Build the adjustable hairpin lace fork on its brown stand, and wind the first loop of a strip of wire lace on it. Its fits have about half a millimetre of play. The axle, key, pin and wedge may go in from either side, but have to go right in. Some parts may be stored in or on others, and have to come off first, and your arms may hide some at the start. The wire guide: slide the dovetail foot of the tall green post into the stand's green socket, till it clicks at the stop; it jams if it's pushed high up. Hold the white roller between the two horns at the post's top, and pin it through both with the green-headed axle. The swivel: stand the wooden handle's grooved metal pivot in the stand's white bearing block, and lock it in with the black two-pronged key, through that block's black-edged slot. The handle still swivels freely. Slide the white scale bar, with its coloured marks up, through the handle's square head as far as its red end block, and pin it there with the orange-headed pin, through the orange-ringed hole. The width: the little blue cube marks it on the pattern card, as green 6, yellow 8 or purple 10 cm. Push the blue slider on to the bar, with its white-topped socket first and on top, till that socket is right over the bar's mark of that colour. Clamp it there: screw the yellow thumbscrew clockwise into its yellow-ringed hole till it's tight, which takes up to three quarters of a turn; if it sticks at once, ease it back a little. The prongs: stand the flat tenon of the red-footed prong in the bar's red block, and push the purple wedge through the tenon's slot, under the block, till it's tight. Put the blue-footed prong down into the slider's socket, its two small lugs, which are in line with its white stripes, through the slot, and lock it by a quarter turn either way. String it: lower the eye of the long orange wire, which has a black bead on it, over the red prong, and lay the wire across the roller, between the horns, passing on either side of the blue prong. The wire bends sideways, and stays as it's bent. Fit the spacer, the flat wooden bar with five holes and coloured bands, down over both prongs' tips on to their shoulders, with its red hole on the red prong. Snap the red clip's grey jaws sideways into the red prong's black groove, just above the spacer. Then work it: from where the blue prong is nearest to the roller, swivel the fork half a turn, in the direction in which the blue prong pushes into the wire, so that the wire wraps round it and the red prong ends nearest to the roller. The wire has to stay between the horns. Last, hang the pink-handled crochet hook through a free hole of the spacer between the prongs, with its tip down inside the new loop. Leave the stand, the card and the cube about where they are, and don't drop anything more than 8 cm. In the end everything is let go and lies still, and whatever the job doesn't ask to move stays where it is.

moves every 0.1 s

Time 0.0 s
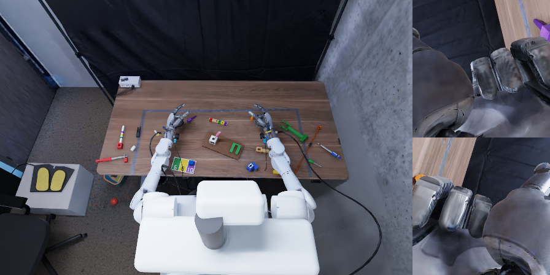C561 R563794457414493550459452422095e601766313 L467789457591488539472552581094e424767314

L490500495
L480501490
L488496480505502506460
L503491472509505511460
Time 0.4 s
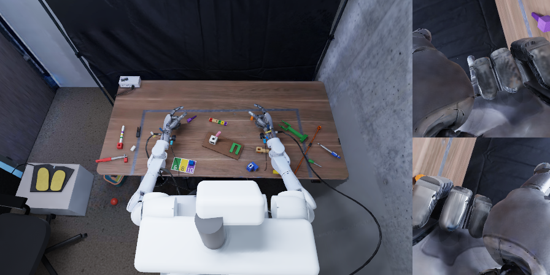C561 R563794457414493550459452422095e601766313 L463787452593491537471546584060e421766311

L517491470510507512468
L522495470509507513483
L515499481505504508495
L516499481506504507500
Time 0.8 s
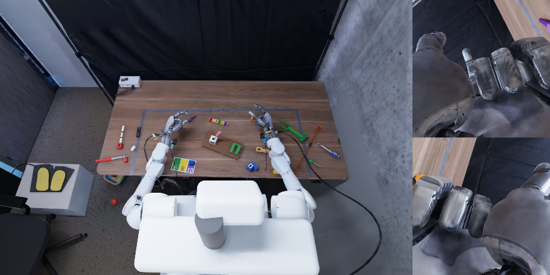C561 R563794457414493550459452422095e601766313 L470784443596501529472532591034e418765307

L521499477508505510500
L517500482505504507500
L516502482506504507500
L521502477509505510500
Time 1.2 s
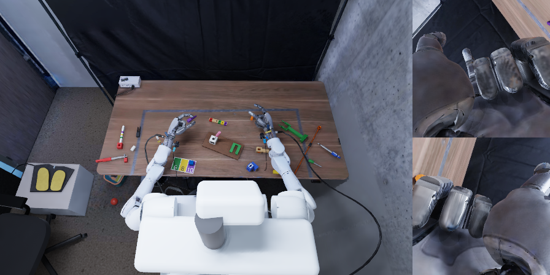C561 R563794457414493550459452422095e601766313 L478784435597510524475518595034e417765305

L516503483505504507500
L516504482505504507500
L521504477509505510500
L516503482506504507500
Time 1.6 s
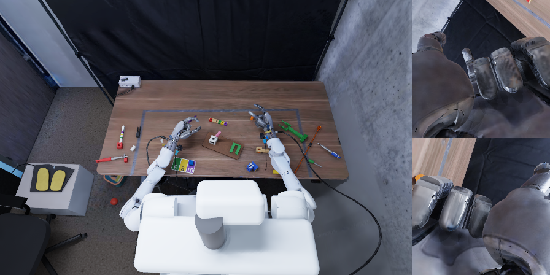C561 R563794457414493550459452422095e601766313 L485785428596519520479506598034e416765303

L516506483505504507500
L520507479508505510500
L517506483506504507500
L514508487505503506500
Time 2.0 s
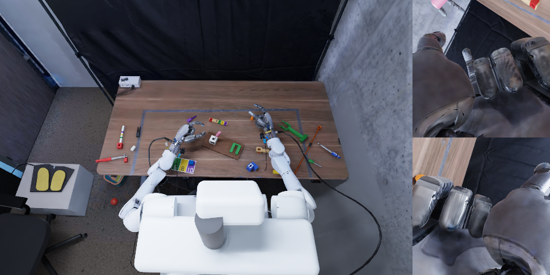C561 R563794457414493550459452422095e601766313 L491787421595528517484495599034e415764302

L514509488505503507500
L515510488505504506500
L511505492504503504500
L510505497502501502500
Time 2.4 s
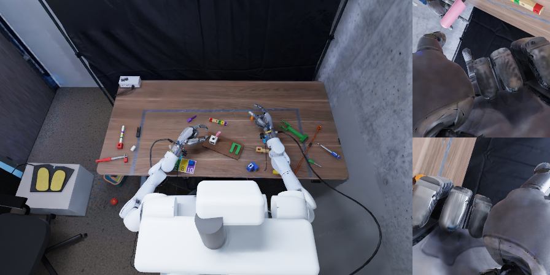C561 R563794457414493550459452422095e601766313 L496790417593534515489487599034e416765303

L510504499501501501500
L510504500
L508503501501500501500
L508503501
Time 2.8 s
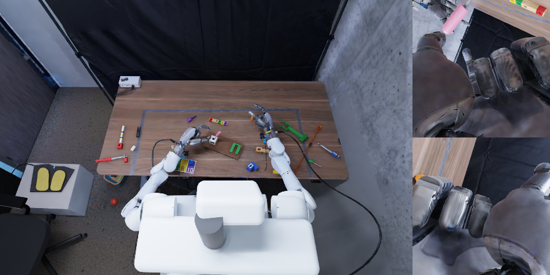C561 R563794457414493550459452422095e601766313 L499792417592536515490486598034e418765304

L508503500501501500500
L508504500
L506502501
L504500501
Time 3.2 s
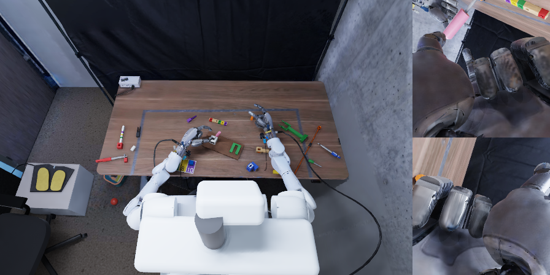C561 R563794457414493550459452422095e601766313 L501793417592536514491485598034e419766305

L502499500
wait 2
L510503501500500501500
L517506502499499502500
L518505502
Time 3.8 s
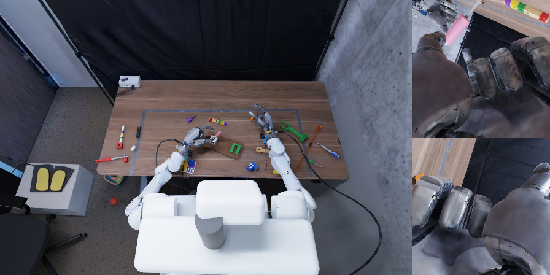C561 R563794457414493550459452422095e601766313 L505795418592538515490486598034e421767305

L514502501
L511504502
L509504503
L508503503
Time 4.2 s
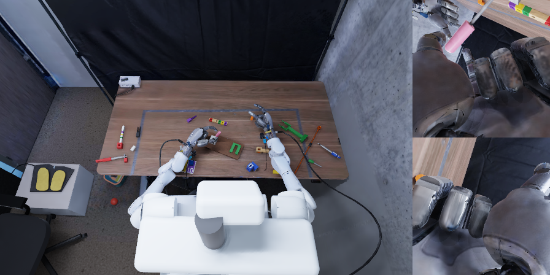C561 R563794457414493550459452422095e601766313 L509796418592537515490486598034e423768306

L507502502
L507503502
L507503502
L505502501
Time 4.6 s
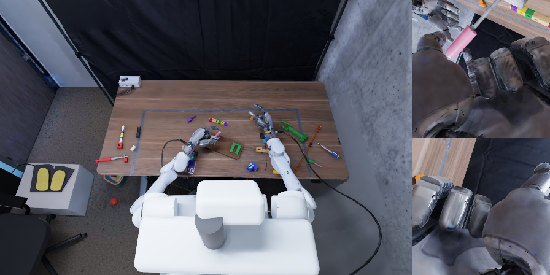C561 R563794457414493550459452422095e601766313 L512797419592537515490486599034e425769307

L502501501499500500466
L501501501499500501466
L501500500500500501490
L500500500500500500490
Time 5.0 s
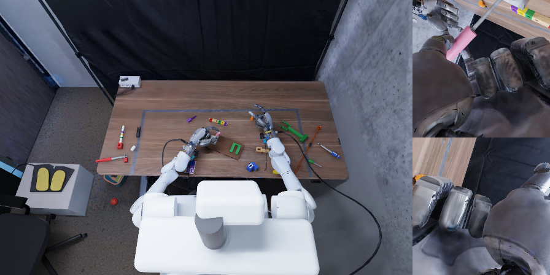C561 R563794457414493550459452422095e601766313 L513797419591538515490487599013e425769307

L499500499500500500490
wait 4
L502491499
L504481498
L504469497500500501490
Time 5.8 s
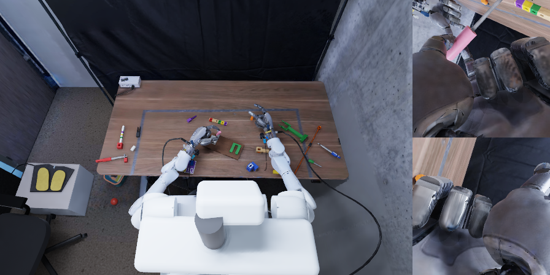C561 R563794457414493550459452422095e601766313 L514792419591538514490487599013e423768305

L502465497500500502490
L489472505499499507490
L476482513498498513490
L477489512499498510490
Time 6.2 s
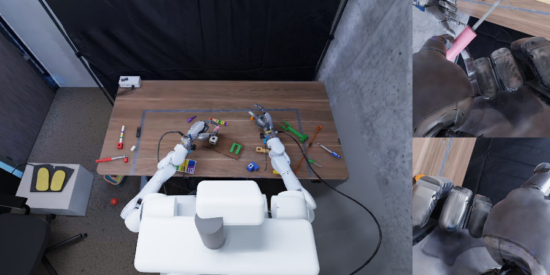C561 R563794457414493550459452422095e601766313 L509783422586548515490488599013e416765303

L476496512499499510490
L473507515497499512490
L472504518499498511490
L473502519500498511490
